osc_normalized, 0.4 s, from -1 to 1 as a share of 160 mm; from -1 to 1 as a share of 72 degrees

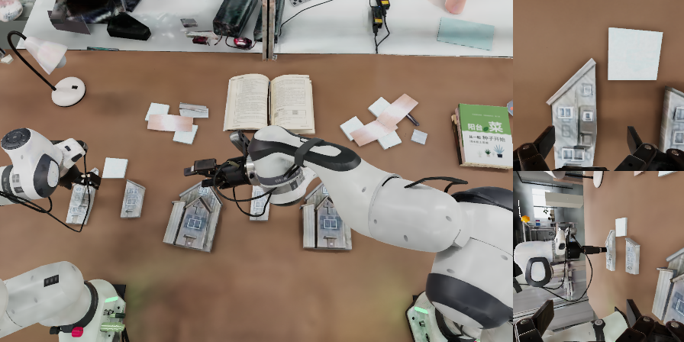R 331 202 257, -2 93 -37, 1 -37 -93, 87. L 362 610 68, 0 1 -100, 3 -100 -1, 87. Camera 1 4 1129, 38 2 -93, 3 -100 -1

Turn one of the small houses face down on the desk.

[0.000, 0.000, 0.000, 0.000, 0.000, 0.000, -0.99, -0.010, -0.276, 0.001, 0.000, 0.001, -0.010, -1.00]
